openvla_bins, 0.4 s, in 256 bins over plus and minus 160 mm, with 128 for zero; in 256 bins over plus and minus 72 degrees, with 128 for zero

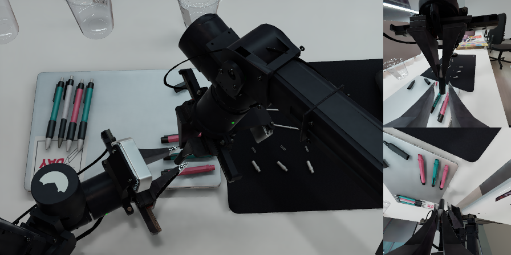R -7 31 783, -38 49 78, 36 86 -36, 9. L -24 48 805, 87 -41 26, 47 84 -27, 25. Camera 849, -2 -44 -90

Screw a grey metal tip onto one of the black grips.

184 121 137 141 125 106 0 121 104 149 105 102 133 71
